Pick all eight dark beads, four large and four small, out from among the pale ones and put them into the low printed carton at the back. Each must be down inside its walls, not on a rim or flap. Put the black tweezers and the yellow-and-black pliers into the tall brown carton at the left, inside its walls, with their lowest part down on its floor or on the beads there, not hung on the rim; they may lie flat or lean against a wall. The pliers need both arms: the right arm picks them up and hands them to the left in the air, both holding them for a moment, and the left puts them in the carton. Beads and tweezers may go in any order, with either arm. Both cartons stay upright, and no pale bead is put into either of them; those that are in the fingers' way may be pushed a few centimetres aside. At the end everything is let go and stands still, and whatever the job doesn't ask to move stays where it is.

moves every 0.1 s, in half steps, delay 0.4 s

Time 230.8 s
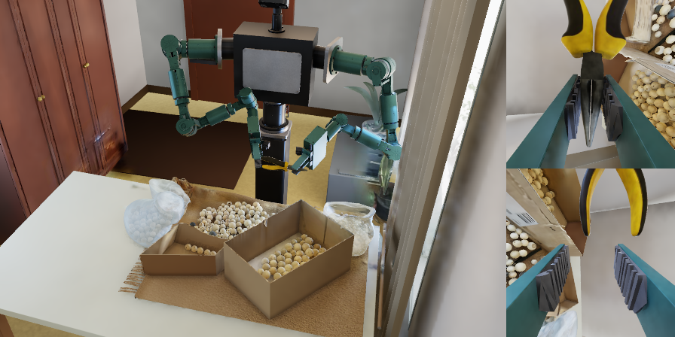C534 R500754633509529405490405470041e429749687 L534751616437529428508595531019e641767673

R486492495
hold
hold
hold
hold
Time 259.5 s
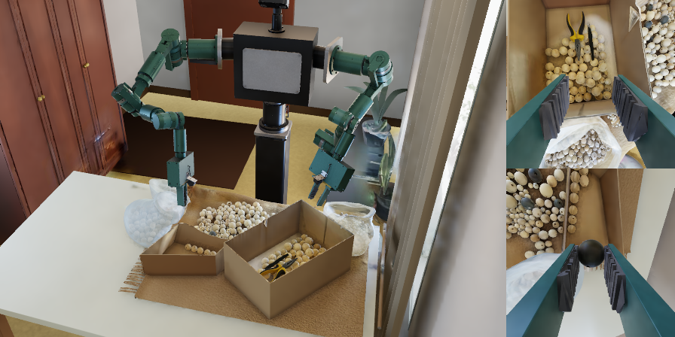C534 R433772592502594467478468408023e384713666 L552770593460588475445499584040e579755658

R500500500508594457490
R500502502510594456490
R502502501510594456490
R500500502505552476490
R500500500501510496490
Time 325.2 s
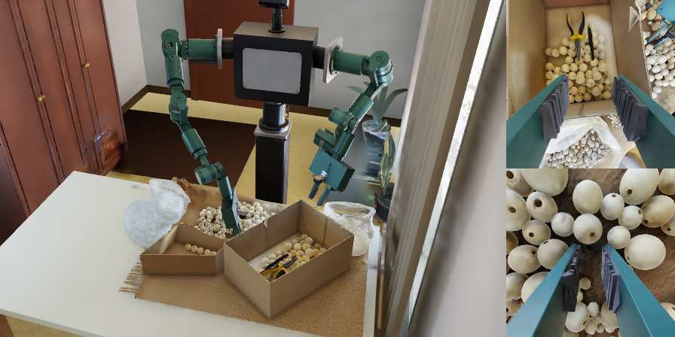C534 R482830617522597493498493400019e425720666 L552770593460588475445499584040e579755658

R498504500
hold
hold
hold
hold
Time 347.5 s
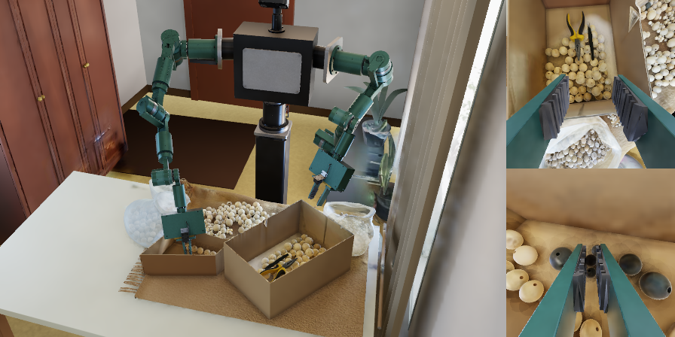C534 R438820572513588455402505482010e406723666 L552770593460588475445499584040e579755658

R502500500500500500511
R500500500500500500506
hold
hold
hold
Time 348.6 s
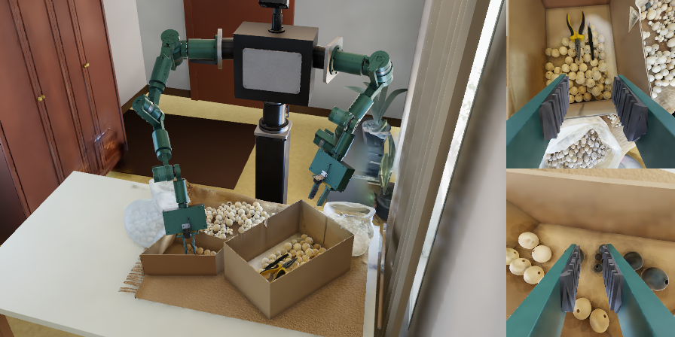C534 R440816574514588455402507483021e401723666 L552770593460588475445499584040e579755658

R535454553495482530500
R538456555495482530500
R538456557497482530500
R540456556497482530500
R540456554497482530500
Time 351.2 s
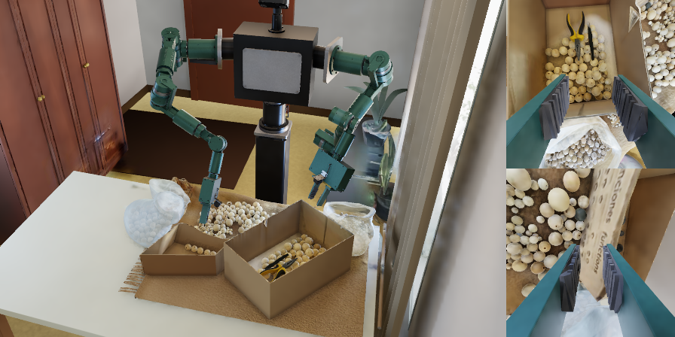C534 R449807604479584450491448415021e411703659 L552770593460588475445499584040e579755658

hold
hold
hold
hold
R498508492500500500486
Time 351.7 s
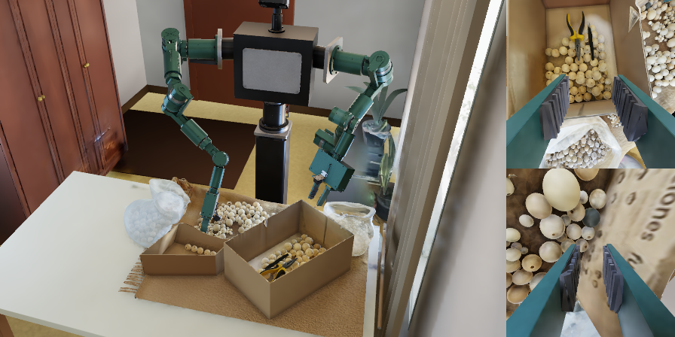C534 R448819601477581446501445417021e420709661 L552770593460588475445499584040e579755658

R498516484500500500486
R498520482500500500493
R498520482
R498512490
R499510496
R500512498
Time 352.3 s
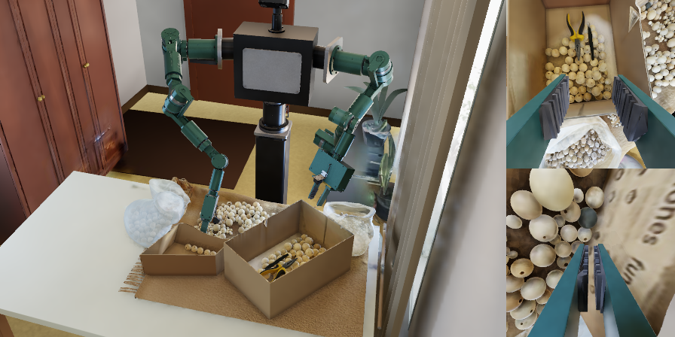C534 R448821599476581446501444417005e421711661 L552770593460588475445499584040e579755658

R500514498
R500514500
R500508502e493512504
Re492508502
R506504499
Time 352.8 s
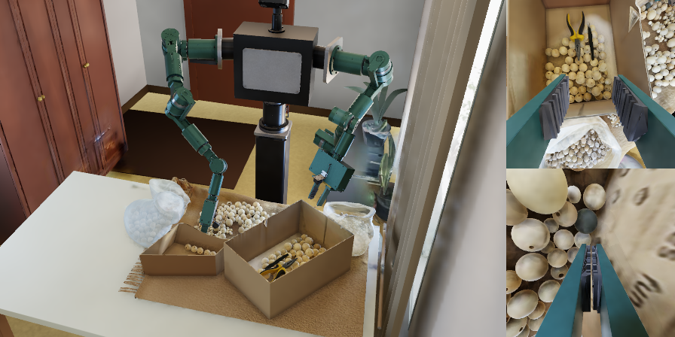C534 R447824597476581446501444417003e422714663 L552770593460588475445499584040e579755658

R510508500
R513508501
R516508500
R517506504
R518504508
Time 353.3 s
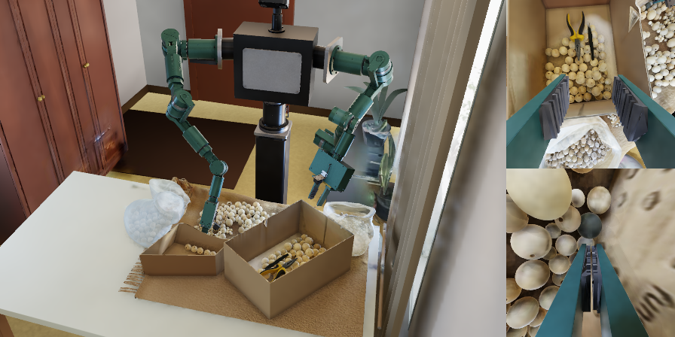C534 R447826596476581446501444417003e423717664 L552770593460588475445499584040e579755658

R519504510
R519504510
R519504510
R518504508e504514507
R512502505e497512505
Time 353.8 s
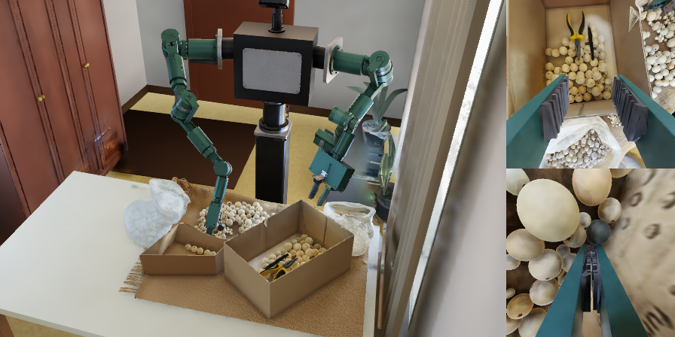C534 R452828597477581446501445417003e427719665 L552770593460588475445499584040e579755658

R501502504
R492488502
R488476503
R490460500
R498450500
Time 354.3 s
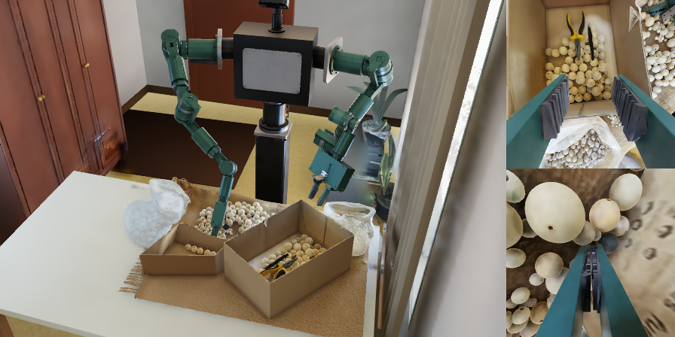C534 R457829599477581446501444417003e430721667 L552770593460588475445499584040e579755658

R502460501500500500519
R505476505500500498519
R508480506500500500530
R510480506500500500520
R506488501500500500511
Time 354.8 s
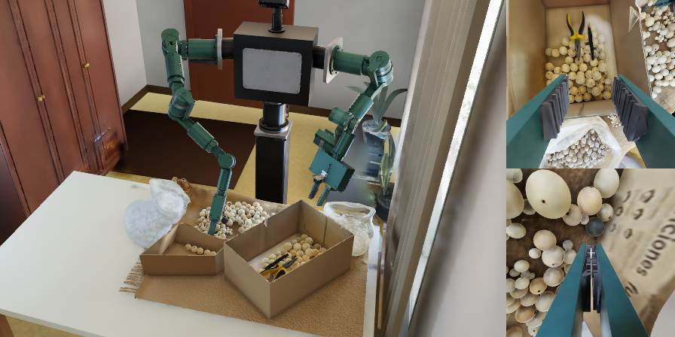C534 R456821600477581446501445417007e424715663 L552770593460588475445499584040e579755658

hold
hold
hold
hold
R500502502500502498500e498500500
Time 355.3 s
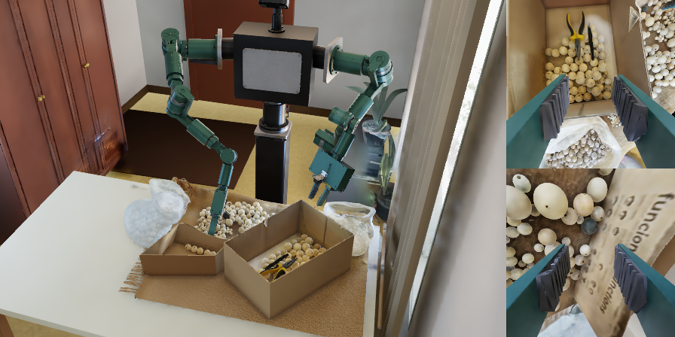C534 R457817602477581446501445417040e423712662 L552770593460588475445499584040e579755658

R500504502498508492500e494502499
R499508502499514486500e485504499
R499510504497520480500e480508501
R499512504496526474500e475510500
R497514505495530470500e471510501
R497514505496536466500e467512502
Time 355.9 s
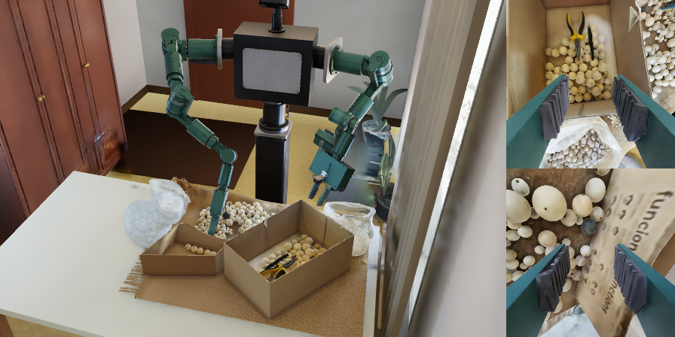C534 R457817601478581446497444417040e423712662 L552770593460588475445499584040e579755658

R499512504495538464500e466512502
R499510502495540462500e464512503
R496508501495542462500e462514505
R495506497497544462500e460514505
R497504497497542462500e462512505
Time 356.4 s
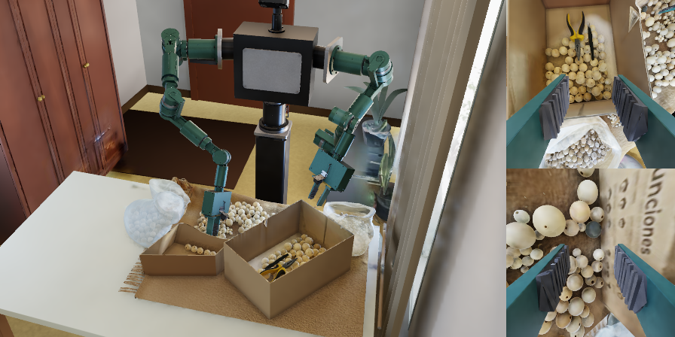C534 R457820603486584448458447426040e415715662 L552770593460588475445499584040e579755658

R497500495497540462500e462508505
R497498495498538466500e465508506
R495496495499534469500e469508507
R495496495498530474500e473506507
R494496493499524478500e479506505
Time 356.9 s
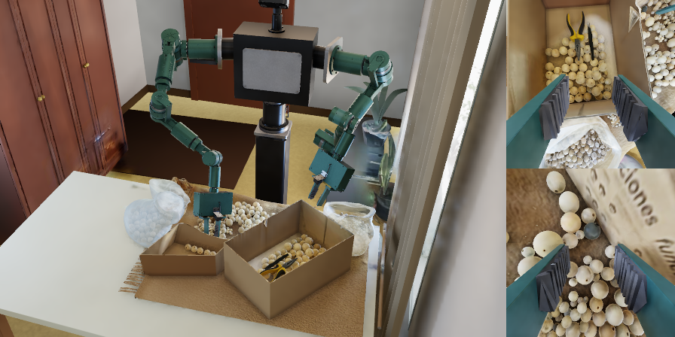C534 R457821602496586448417468453040e406718664 L552770593460588475445499584040e579755658

R499496496500518484500e484504504
R497498497500512490500e490502502
Re496500501
hold
hold
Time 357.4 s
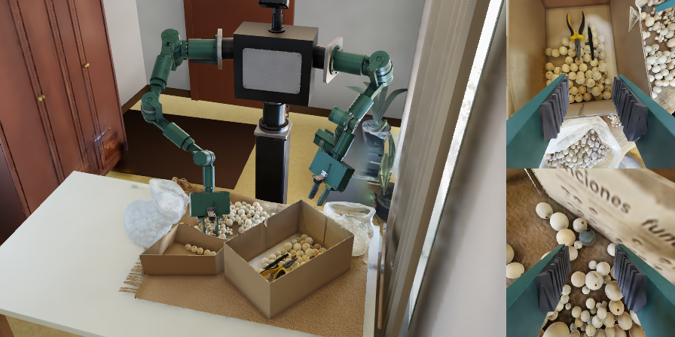C534 R456820601503585447403491479040e399719665 L552770593460588475445499584040e579755658

hold
hold
R500504492500500500493
R500508484500500500493
R497510480500500500489
R497510480500500500492
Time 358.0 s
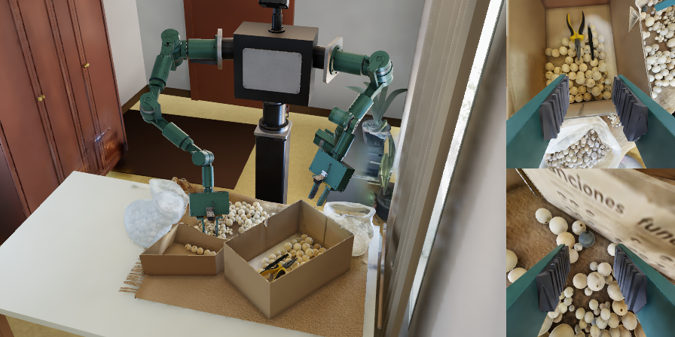C534 R456820600504585447402494483040e398720665 L552770593460588475445499584040e579755658

R497516488
R499520496
R500514500
R500512500
R502516501
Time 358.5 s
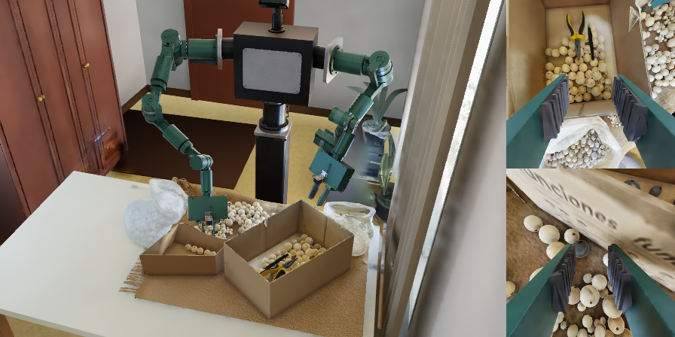C534 R455822596504585447402493483029e400721665 L552770593460588475445499584040e579755658

R500514502
R500506500
R500502500
R508504498
R512504497
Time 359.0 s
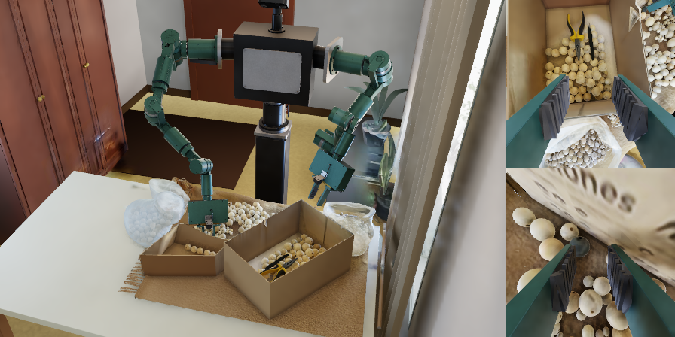C534 R455826596504585447402494483029e402723666 L552770593460588475445499584040e579755658

R512504499
R510504498
R510504498
R510504498
R508504498
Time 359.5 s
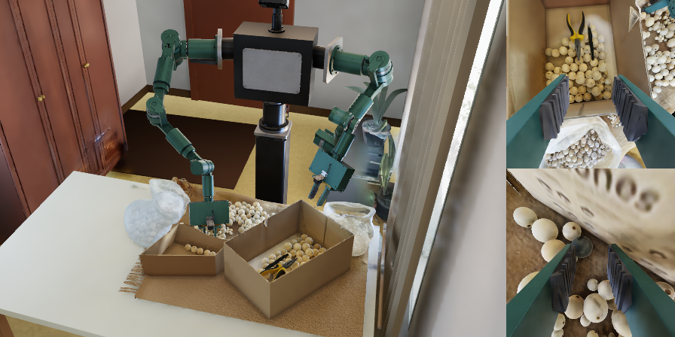C534 R456827595504585447402494483029e404724666 L552770593460588475445499584040e579755658

R508502498
R508502498
R506502499
R506504499
R506504499
